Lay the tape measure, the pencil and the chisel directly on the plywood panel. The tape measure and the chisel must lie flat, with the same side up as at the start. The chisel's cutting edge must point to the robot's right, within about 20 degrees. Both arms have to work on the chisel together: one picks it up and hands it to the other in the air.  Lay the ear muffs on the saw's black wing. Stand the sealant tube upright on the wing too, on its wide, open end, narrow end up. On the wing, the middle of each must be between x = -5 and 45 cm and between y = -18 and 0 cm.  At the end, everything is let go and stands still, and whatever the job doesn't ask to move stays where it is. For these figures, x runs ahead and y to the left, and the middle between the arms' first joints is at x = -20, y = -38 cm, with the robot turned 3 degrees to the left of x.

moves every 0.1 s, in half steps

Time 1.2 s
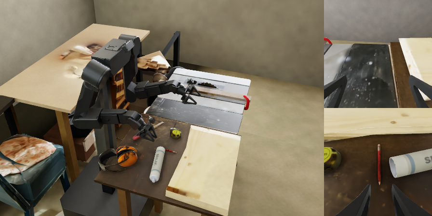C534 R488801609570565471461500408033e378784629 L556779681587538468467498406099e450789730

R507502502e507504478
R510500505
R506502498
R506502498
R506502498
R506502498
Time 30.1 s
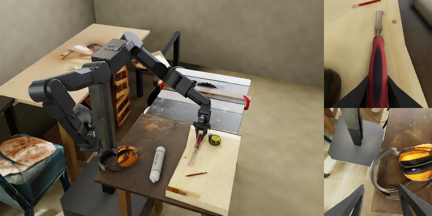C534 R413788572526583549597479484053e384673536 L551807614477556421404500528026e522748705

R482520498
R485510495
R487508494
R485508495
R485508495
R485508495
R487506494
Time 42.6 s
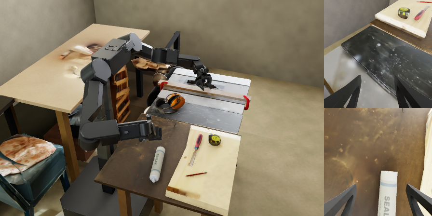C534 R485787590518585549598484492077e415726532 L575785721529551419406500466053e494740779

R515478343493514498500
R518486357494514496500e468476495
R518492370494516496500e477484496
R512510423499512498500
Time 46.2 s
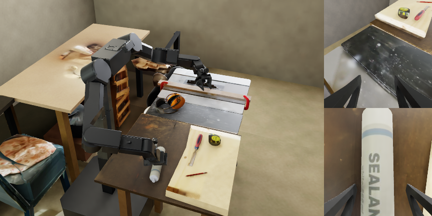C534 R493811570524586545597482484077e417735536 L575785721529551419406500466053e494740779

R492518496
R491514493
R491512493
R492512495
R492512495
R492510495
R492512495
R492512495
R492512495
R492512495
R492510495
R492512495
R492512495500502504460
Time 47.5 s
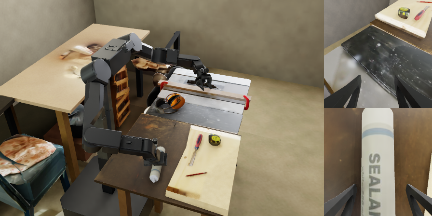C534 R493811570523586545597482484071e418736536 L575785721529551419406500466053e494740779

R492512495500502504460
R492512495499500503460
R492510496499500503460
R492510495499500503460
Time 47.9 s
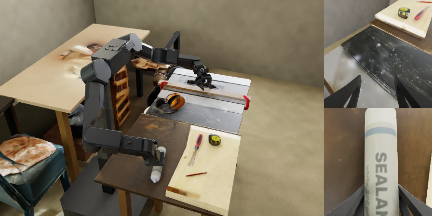C534 R493811570524586545597482484047e418736536 L575785721529551419406500466053e494740779

R492510496500500504460
R499472498497498499490
R509436501496498495490
R524404525487482481490
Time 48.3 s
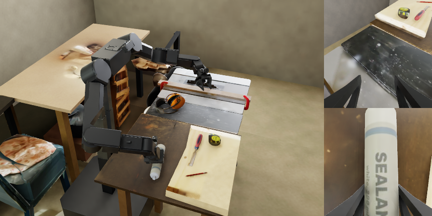C534 R492807573522586545597482486047e418735536 L575785721529551419406500466053e494740779

R544384539477470468490
R554400572472460459490
R557426596471456457490
R557452615473452461490
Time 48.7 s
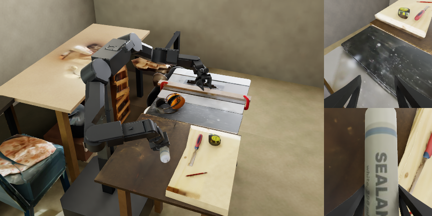C534 R500793580533588534592462510047e420733535 L575785721529551419406500466053e494740779

R561462631475450460490
R560470627475452460490
R556476618473452461490
R557478620473452461490
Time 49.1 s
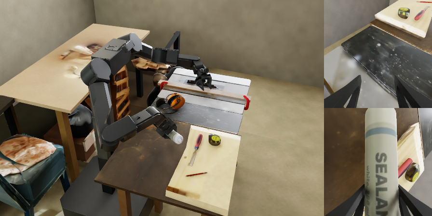C534 R515788606549582529566444550047e439738542 L575785721529551419406500466053e494740779

R558478622471454462490
R555480620472454464490
R558482617472454464490
R560484612470456464490
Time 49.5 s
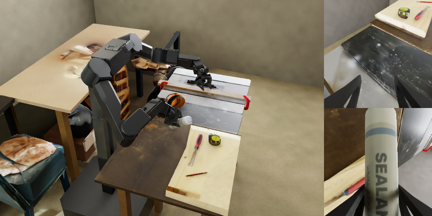C534 R526784629561573531529443577047e460736552 L575785721529551419406500466053e494740779

R561488608468458465490
R565490606467458463490
R566490604467458463490
R568492598465460464490
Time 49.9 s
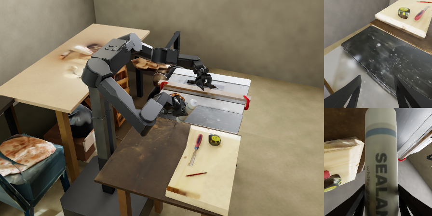C534 R537781653568562538489457589047e480729568 L575785721529551419406500466053e494740779

R572494597465460462490
R573498595465462462490
R573502588464462460490
R565508568468468465490
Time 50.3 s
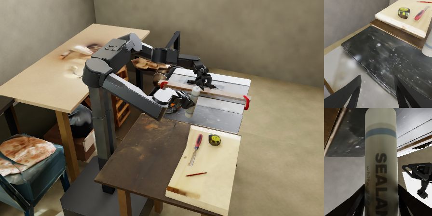C534 R547780676570552548454482587047e494721588 L575785721529551419406500466053e494740779

R558514547472476470490
R546524519479486478490
R534532505486492486490
R523526494493498492490e497524510
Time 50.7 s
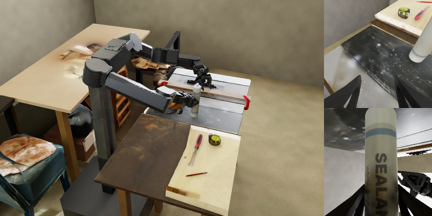C534 R553784683571548552442497582047e498719599 L575785721529551419406500466053e494740779

R519524489494502496490e494530500
R509526490
R510518488
R514506486
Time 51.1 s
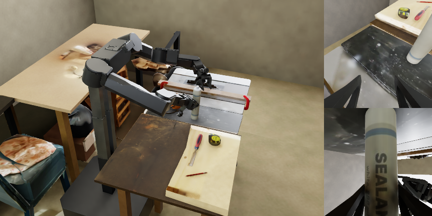C534 R553788683571549551443498582047e497723599 L575785721529551419406500466053e494740779

R513502489
R509502490
R509502490
R507502491
R507502491
R509500490
R507502491
R509502490
R509500490
R509500490
R507500491
R509500490
R508500493497500497540
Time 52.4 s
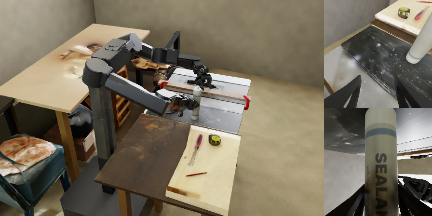C534 R553788683571549551443498582047e497723599 L575785721529551419406500466053e494740779

R507500491497500497540
R509502490497502497540
R509502490497502497525
R508502493497500499510
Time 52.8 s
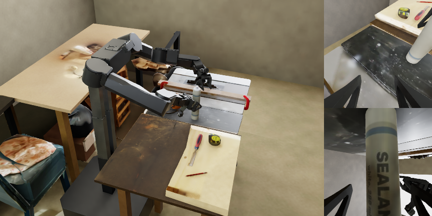C534 R553788683571548551443498582093e497723599 L575785721529551419406500466053e494740779

R506502493497500499505
R509500490
R509500490
R507500491
R485484478
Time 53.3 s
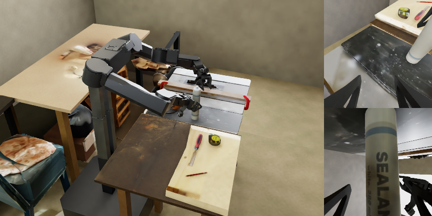C534 R553788683572548550443498582095e497723598 L575785721529551419406500466053e494740779

R460468466500500500500
R426450455
R423440430
R435444439
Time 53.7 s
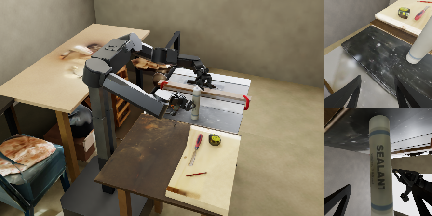C534 R543782676571549550443498582095e495720589 L575785721529551419406500466053e494740779

R443456461
R470478481
R490492491e492504484
R506500487e495506491
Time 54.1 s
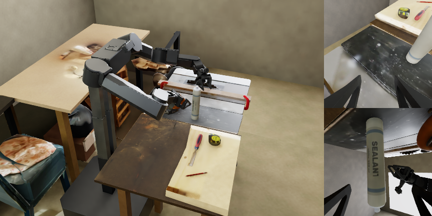C534 R535776674570548553441497580095e493717583 L575785721529551419406500466053e494740779

R509500484
R506506483
R506506483
R506506481
R506506483
R506506483
R506506483
R506506483
R506506483
R505506485
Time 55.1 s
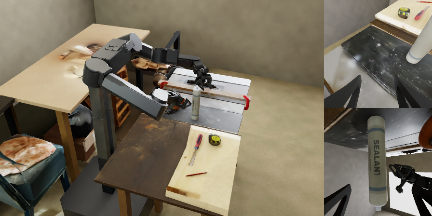C534 R535776672570548552441498581095e493717582 L575785721529551419406500466053e494740779

R503504490
R500504496
hold
hold
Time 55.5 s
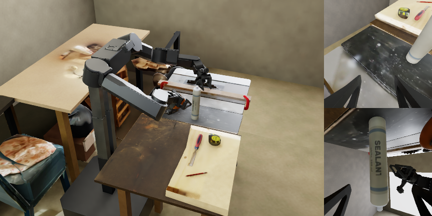C534 R535776672570548552442498581095e492718582 L575785721529551419406500466053e494740779

hold
hold
hold
hold
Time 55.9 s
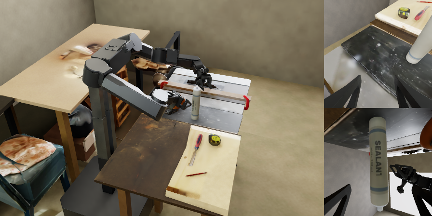C534 R535776672570548552442498581095e492718582 L575785721529551419406500466053e494740779

hold
hold
hold
hold
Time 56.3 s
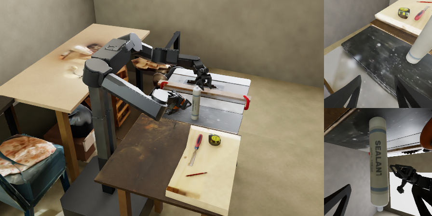C534 R536776672570548552442498581095e492718582 L575785721529551419406500466053e494740779

done
